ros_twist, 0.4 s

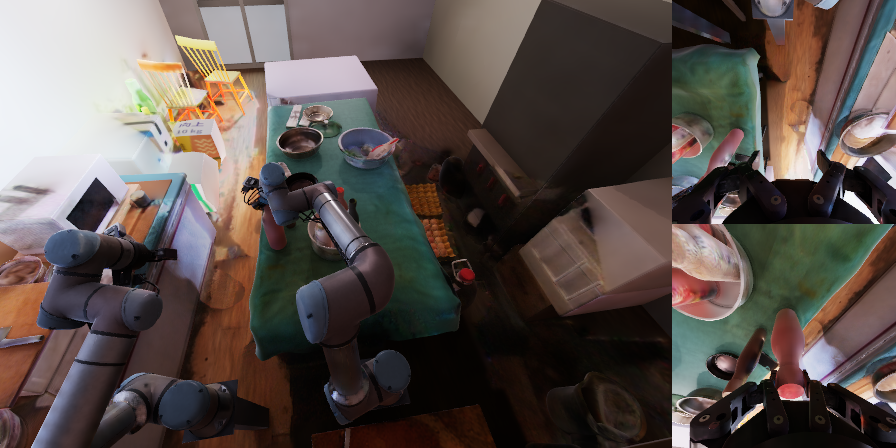R 656 68 296, 42 25 -87, -50 87 1, 42. L 371 368 399, 46 0 -89, -3 100 -1, 88. Camera -129 -112 1110, 62 -9 -78, -14 -99 0

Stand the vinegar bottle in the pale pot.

right_twist: {linear: {x: 0.000, y: -0.107, z: 0.154}, angular: {x: 0.00, y: 0.00, z: 0.00}}
right_gripper: {position: 0.002}
left_twist: {linear: {x: 0.000, y: 0.000, z: 0.000}, angular: {x: 0.00, y: 0.00, z: 0.00}}
left_gripper: {position: 0.088}
